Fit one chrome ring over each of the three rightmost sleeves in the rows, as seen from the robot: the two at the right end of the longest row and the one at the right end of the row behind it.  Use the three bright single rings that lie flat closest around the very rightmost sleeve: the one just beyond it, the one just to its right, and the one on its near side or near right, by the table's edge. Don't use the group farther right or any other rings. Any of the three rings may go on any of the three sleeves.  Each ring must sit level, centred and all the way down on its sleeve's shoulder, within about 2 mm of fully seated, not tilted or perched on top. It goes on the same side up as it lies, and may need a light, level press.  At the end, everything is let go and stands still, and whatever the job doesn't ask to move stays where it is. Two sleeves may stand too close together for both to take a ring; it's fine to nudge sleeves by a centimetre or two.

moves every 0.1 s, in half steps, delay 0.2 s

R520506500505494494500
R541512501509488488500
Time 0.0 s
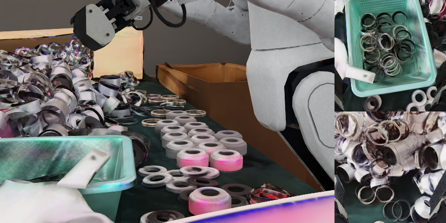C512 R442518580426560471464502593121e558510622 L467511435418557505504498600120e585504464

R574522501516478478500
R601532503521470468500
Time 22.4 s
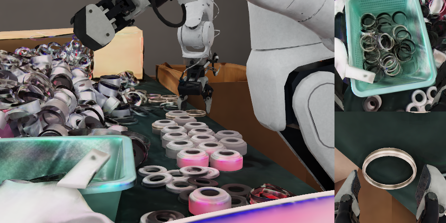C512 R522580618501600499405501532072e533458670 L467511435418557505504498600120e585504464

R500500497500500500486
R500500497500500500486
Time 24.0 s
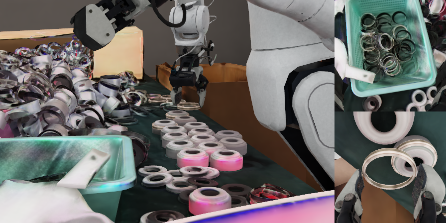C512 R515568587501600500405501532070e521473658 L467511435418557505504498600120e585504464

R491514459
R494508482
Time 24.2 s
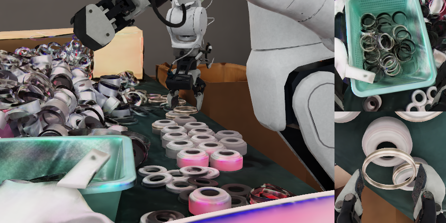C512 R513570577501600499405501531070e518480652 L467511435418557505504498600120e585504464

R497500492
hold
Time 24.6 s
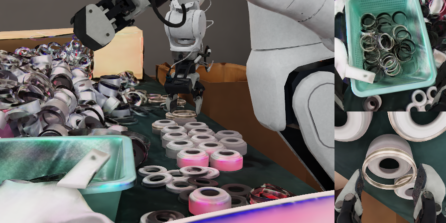C512 R512571575501600499405501532070e517482649 L467511435418557505504498600120e585504464

R500506497
R502514499
R503514500
R503512500
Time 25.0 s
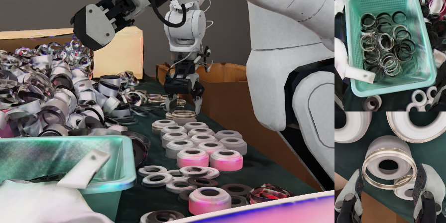C512 R512572575501600499405501532070e517482649 L467511435418557505504498600120e585504464

R502512499
R503514500
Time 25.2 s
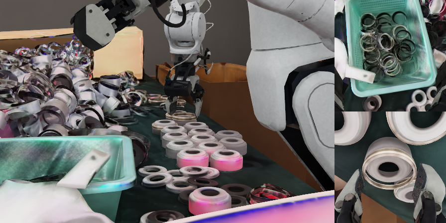C512 R512573575501600499405501532070e517482648 L467511435418557505504498600120e585504464

R503510500e489494496
R503510500e489494496
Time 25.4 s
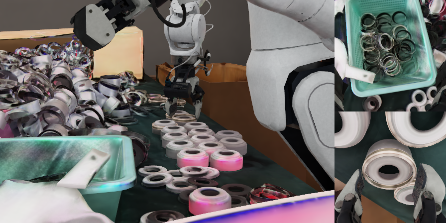C512 R512574575501600499405501532070e517483648 L467511435418557505504498600120e585504464

R500510500
R499508498
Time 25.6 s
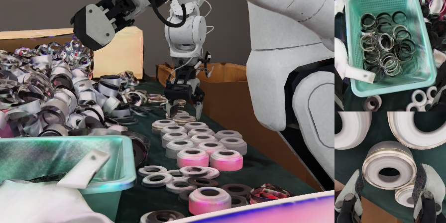C512 R513575575501600499405501532070e517482648 L467511435418557505504498600120e585504464

R500506500
R500506500
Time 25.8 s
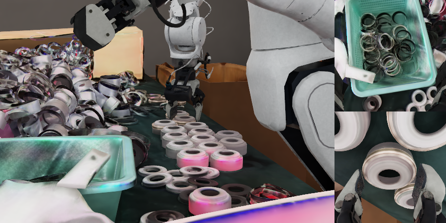C512 R512576575501600499405501532070e516482647 L467511435418557505504498600120e585504464

R500502500500500500514
R500500500500500500511
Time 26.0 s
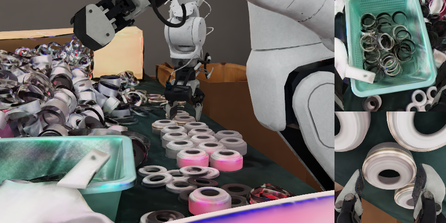C512 R512576575501600499405501532070e516482647 L467511435418557505504498600120e585504464

R500500500500500500508
R502498499
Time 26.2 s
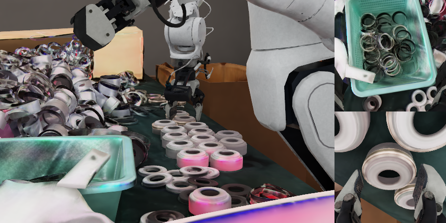C512 R512576575501600499405501532076e516482647 L467511435418557505504498600120e585504464

hold
hold
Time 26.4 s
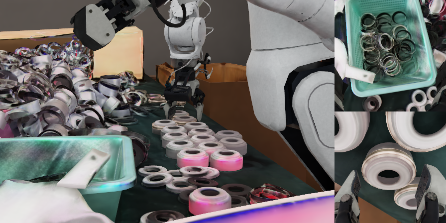C512 R512576575501600499405501532080e516482647 L467511435418557505504498600120e585504464

R502474499
R502450499
R491436479496500501520
R484434459492500503520
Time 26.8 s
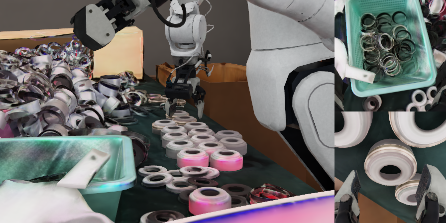C512 R513571575501600500405501532080e515481648 L467511435418557505504498600120e585504464

R477428444491500505533
R479422438491498505523
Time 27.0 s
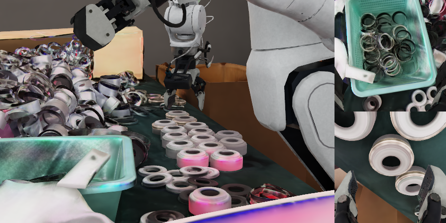C512 R512566573501600498405501532093e515480648 L467511435418557505504498600120e585504464

R481440449492498503513e462480477
R489460466494498502500e464476483
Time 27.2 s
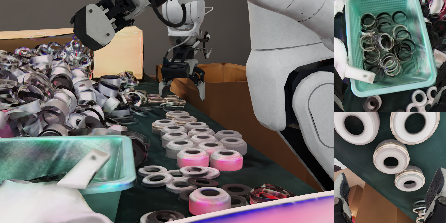C512 R509557566499600495405501532118e511479646 L467511435418557505504498600120e585504464

R490480487
R498492494
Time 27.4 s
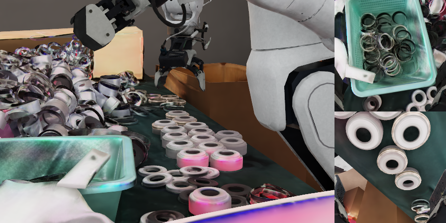C512 R509554563499600493405501532120e509478644 L467511435418557505504498600120e585504464

hold
hold
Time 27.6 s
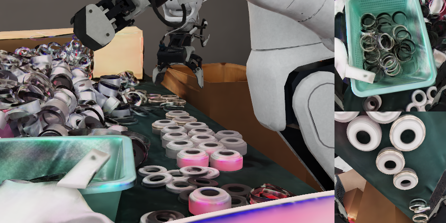C512 R508552562498600493405501531120e507477643 L467511435418557505504498600120e585504464

hold
hold
